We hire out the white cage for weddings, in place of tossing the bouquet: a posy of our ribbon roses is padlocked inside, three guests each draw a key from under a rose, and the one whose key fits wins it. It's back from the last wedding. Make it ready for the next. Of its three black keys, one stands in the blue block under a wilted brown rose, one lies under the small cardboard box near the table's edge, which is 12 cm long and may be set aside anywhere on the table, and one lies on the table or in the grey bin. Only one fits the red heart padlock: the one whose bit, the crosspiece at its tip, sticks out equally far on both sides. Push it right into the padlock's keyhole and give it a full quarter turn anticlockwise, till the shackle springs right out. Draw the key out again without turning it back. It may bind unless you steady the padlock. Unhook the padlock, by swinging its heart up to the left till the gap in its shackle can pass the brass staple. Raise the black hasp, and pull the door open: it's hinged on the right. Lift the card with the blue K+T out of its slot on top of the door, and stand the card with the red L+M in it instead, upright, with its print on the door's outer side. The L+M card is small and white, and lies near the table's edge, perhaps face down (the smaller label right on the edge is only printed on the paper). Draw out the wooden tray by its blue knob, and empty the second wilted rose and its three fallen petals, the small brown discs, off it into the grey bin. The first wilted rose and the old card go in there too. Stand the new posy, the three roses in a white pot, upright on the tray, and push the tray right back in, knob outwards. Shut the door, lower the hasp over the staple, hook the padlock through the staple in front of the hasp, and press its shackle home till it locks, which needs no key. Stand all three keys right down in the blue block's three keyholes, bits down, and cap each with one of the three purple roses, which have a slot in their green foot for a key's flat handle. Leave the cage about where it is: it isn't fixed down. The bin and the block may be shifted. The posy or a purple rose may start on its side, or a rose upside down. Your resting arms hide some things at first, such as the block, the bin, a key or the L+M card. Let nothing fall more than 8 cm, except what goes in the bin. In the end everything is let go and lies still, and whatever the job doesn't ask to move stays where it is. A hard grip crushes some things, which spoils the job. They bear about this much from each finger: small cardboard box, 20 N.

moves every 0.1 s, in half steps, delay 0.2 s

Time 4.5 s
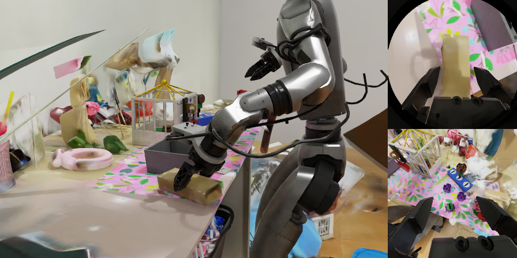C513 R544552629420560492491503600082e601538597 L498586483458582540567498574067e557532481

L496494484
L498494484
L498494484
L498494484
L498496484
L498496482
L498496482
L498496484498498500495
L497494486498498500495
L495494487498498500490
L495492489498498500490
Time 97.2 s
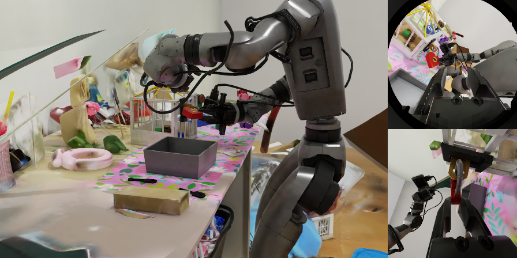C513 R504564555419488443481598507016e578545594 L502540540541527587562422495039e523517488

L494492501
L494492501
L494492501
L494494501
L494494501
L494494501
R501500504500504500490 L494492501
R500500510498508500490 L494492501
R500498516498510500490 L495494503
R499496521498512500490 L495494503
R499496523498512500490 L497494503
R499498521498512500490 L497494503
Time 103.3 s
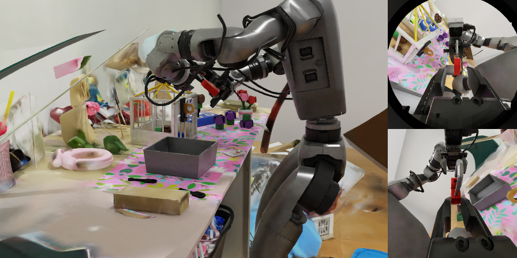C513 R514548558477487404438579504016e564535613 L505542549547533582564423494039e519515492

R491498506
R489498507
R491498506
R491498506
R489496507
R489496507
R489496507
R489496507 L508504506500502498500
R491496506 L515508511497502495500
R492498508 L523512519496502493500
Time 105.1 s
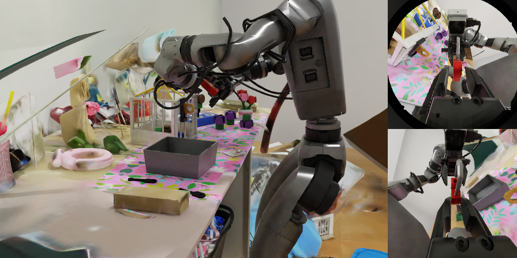C513 R514548558476487404438578505016e564535614 L509545555548533581561421496024e519518494

R497498503 L505500503502502500485
R495498503 L504502501502502500485
R497498503 L504500501502502500485
R497498503 L504500501
R497498503 L504502501
R497498503 L504502501
R497498503 L504502501
R497498503 L504502501
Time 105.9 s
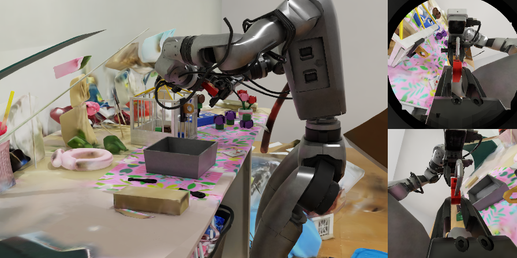C513 R514548558476488404438578505016e564535614 L509545556548533581561421496016e519518494

R496498501 L504502501
R496498501 L504502501
L504502501
L504502499
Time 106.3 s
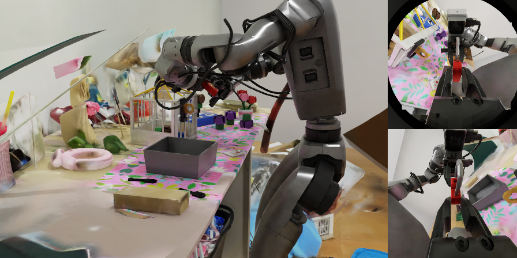C513 R514548558476488404438578505016e564535614 L509545556548532581562421495016e519518494

L504502499
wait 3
R498498500500500502517
R498498500500500502517
R500500500500500500514
R508508498 L497494503
R508508498 L497494503
R508508498 L497494503
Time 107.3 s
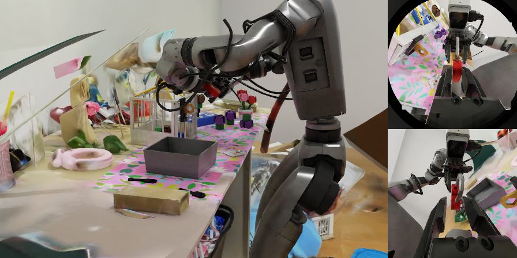C513 R512547559475487404436577507031e564534614 L510546556549533581560420496016e519519494

R508508498 L497494503
R512508510 L497494503
R515510519 L497494503
R523522521507508503482 L497494503
R531534518516518509482 L497494503
R530544506529530520487 L489496486500492508490
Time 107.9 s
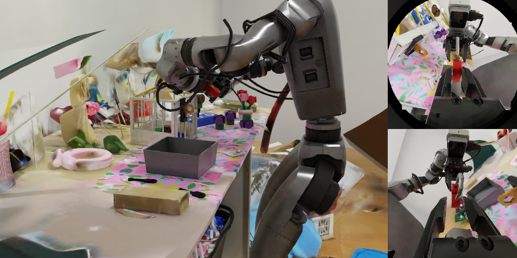C513 R513548561474487404436577507028e566534614 L511546556549533581560420495016e520519493

R523552495539536528495 L479494470499488515490
R510550492540540534500 L463498443494476528490
R501548494541542536500 L455500426493470534490
R490550500540542534500 L442498405492460545490
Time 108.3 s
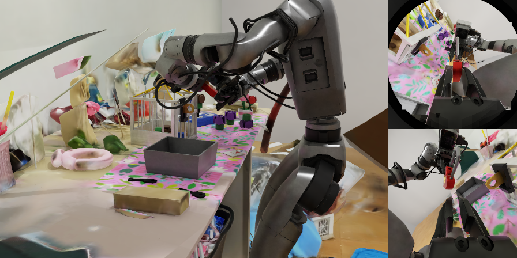C513 R517555563456498410432566532011e577536614 L508545552543536583565424499016e522517490

R486554503542542532500 L432494397493458553490
R476558510542542530500 L424490390493454559490
R472562512542540530500 L418484391493456561490
R466558514539536526495 L416480390492454563490
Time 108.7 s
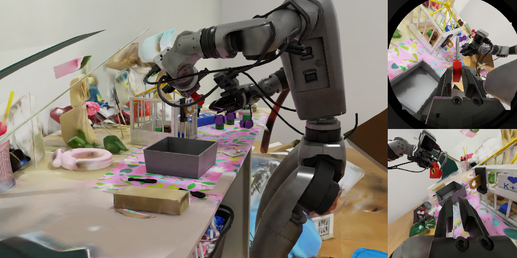C513 R512562565431506428435540565011e583539608 L499547534512549586579442522016e532509480

R467556516538534522495 L411478389492454565490
R469548515531526518500 L414478390491456561490e523476493
R474544512525520513500 L417476398491458559490e517504492
R487536505518510506500 L435480412490466547490
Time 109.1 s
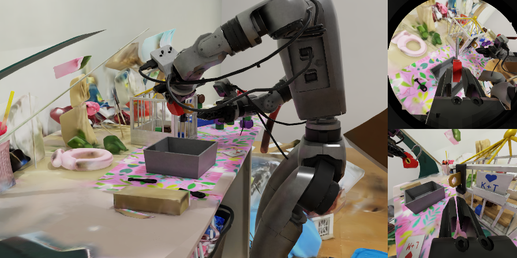C513 R503569570414505450450513586004e581544599 L488547515474552581584470546016e540501476

R496530499513504501500 L447480430490474539490
R506524490508498498500 L463488445492480526490
R511518485505496497500 L474500448490482519490
R514516482503494495500 L484502465492490512490
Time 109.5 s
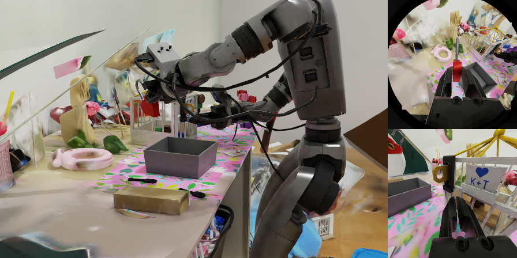C513 R498573573409503459459501591003e575545596 L478545502446543573578492562016e542503474

R514514480501494496500 L493504477493494506490
R514514480501494496500 L499506486492498500490
R514514480501492494500 L501508487491498498490
R514514480501492494500 L502506489494498499490
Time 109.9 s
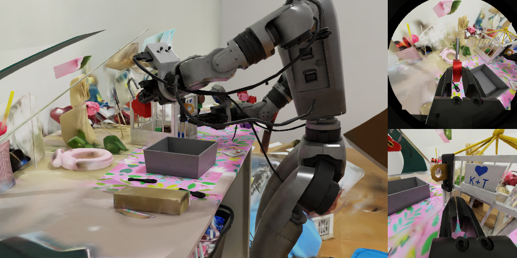C513 R498573574408503460460500592003e574545595 L475544498439539569575498566016e543505474

R514514478501492494500 L502506489494498499490
R514516480501494494500 L502506489494498499490
R514516480501494494500 L500504490494498499490
R514514480501492494500 L500504490494498499490
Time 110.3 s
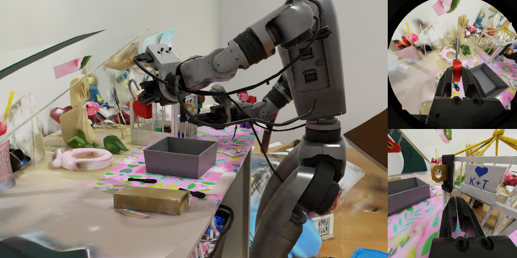C513 R498573574408503460460500592003e574545595 L475544498440540569575498566016e543505474

R514516480501492494500 L499504488494498499490
R514516480501492494500 L499504488494498499490
R514516480501494494500 L499504488494498499490
R514514480501494496500 L499504488494498499490
R514512480501494496500 L499504488494498499490
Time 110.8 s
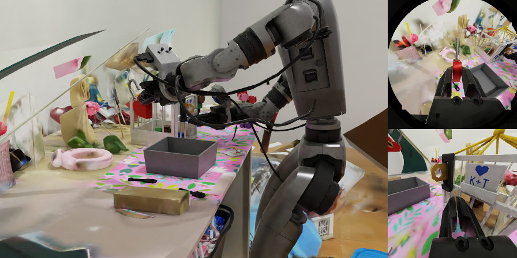C513 R498573574409504460460500592003e574545595 L475544498440540569575498566016e543505474

R514514480501492496500 L500504492
R514514480501492494500 L501504494
R514514480501492494500
R514512478501492494500
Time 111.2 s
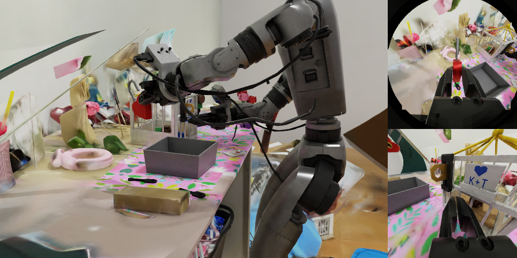C513 R498573574408503460460500592003e574545595 L475545497439541568574499567016e543504474

R514514480501492494500
R514516480501494496500
R514516480501494494500
R514516482501494494500
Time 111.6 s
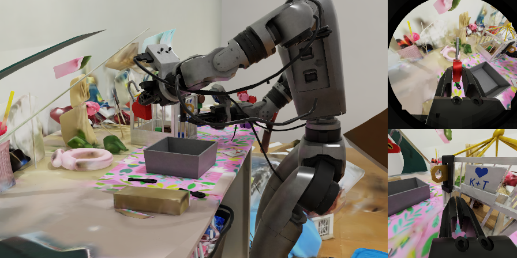C513 R498573574408503460460500592003e574545595 L475545497439542568574500567016e543504474

R514512480501492496500
R514516480501492494500
R514516482501492494500
R514514480501492494500
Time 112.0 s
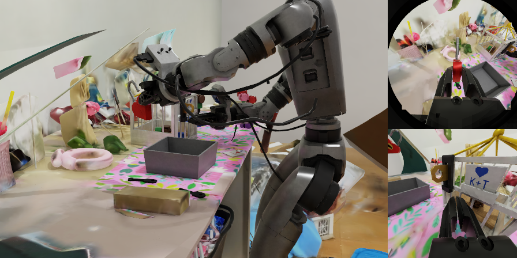C513 R498573574408503460460500592003e574545595 L475545497439542567574500567016e543504474

R513514483501494496500
R513514483501494496500
R514516482501494494500
R512514481501494494500
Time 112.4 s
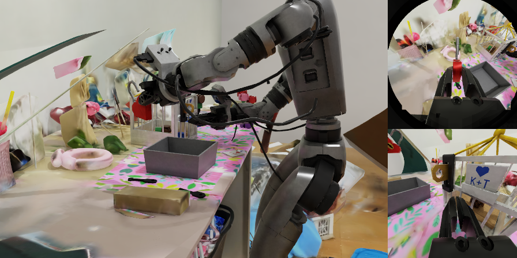C513 R498573573409503460460500592003e574545595 L475545497439542567574500567016e543504474

R512512481501492494500
R514514480501492494500
R514514480501492496500
R514514480501494496500
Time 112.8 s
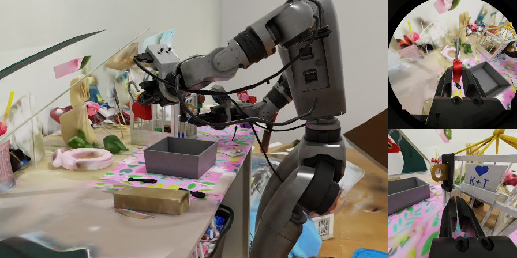C513 R498573574408503460460500592003e574545595 L475545497439542567574500567016e543504474

R514516482501494494500
R512512481501494494500
R514512478501492494500
R514514480501492494500
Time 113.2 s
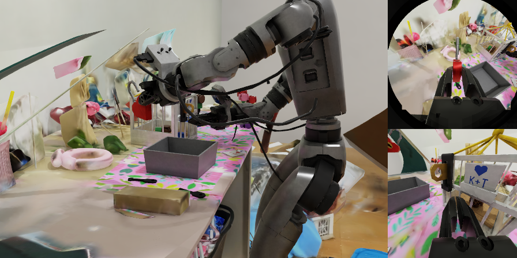C513 R498573574408503460460500592003e574545595 L475545497439542567574500567016e543504474

R516516480501492494500
R514518480501492494500
R514516480501492494500
R514516482501494494500
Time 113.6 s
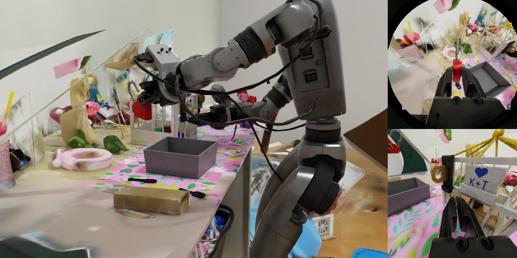C513 R498573574408503460460500592003e574545595 L475545497439542567574500567016e543504474

R514512480501494496500
R514514480501494496500
R514514480501492496500
R516516480501492494500
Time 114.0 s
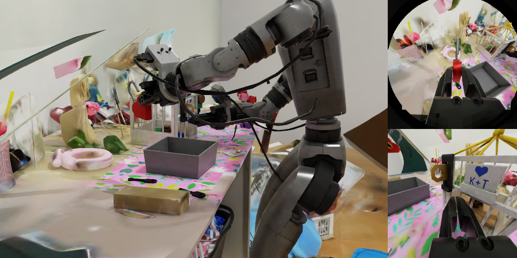C513 R498573574408503460460500592003e574545595 L475545497439542567574500567016e543504474

R514514478501492494500
R514512478501492496500
R514514478501492494500
R514514480501492494500
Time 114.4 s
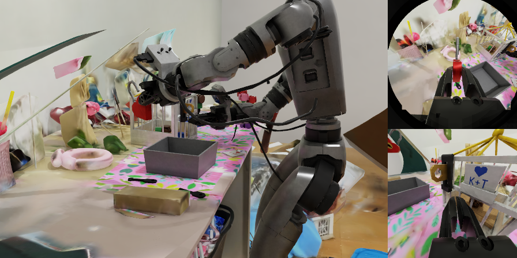C513 R498573574408503460460500592003e574545595 L475545497439542567574500567016e543504474

R514514480501494494500
R514516480501494494500
R516516480501492494500
R516516480501492494500
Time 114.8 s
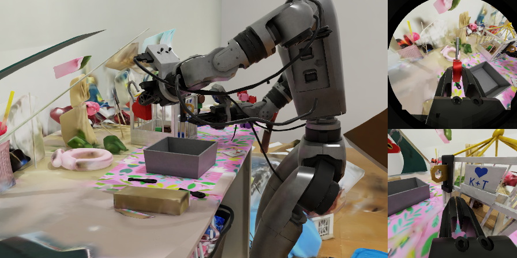C513 R498573574408503460460500592003e574545595 L475545497439542567574500567016e543504474

R514516480501492494500
R514516480501492494500
R514516480501492494500
R514514480501494496500
R514514480501494496500
R514514480501494496500
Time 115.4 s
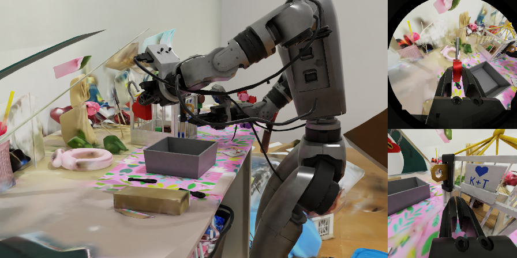C513 R498573574409504460460500592003e574545595 L475545497439542567574500567016e543504474

R514514478501492494500
R514514478501492494500
R514514478501492494500
R514514478501492494500
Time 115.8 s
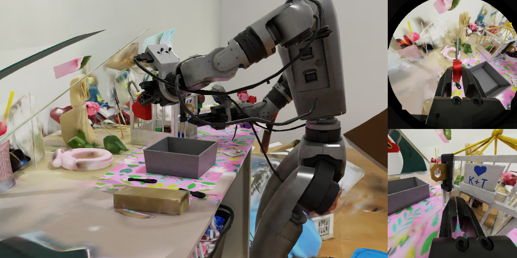C513 R498573574408503460460500592003e574545595 L475545497439542567574500567016e543504474

R514514478501492494500
R514514478501492494500
R514516480501492494500
R514516480501492496500
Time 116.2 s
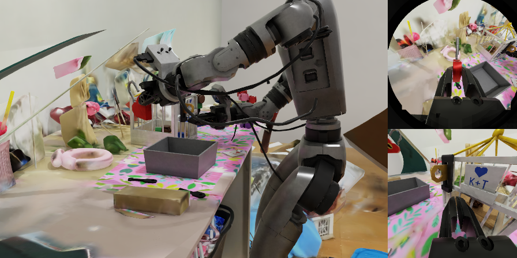C513 R498573574408503460460500592003e574545595 L475545497439542567574500567016e543504474

R514516480501492496500
R514514480501494496500
R514512480501494494500
R514512478501494494500
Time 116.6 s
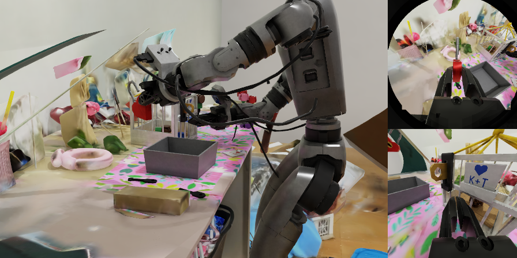C513 R498573574408504460460499592003e574545595 L475545497439542567574500567016e543504474

R514514478501492494500
R514516480501492494500
R516516478501492494500
R514514480501492496500
